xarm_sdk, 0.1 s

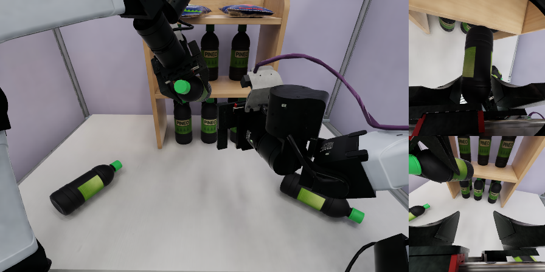R 282 -69 224, 96 27 -4, 27 -96 4, 87. L 353 37 275, 56 -31 -77, 8 -90 43, 66. Camera -137 7 459, 84 0 -54, 0 -100 1
right.set_servo_cartesian([282.5, -69.4, 223.5, 136.7, -86.7, 59.1])
right.set_gripper_position(845)
left.set_servo_cartesian([353.0, 37.2, 275.1, 150.8, -28.5, 20.3])
left.set_gripper_position(643)

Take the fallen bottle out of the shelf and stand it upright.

right.set_servo_cartesian([267.5, -47.2, 206.4, 185.8, -87.8, 13.9])
right.set_gripper_position(847)
left.set_servo_cartesian([340.7, 38.0, 291.9, 145.8, -23.5, 24.5])
left.set_gripper_position(248)
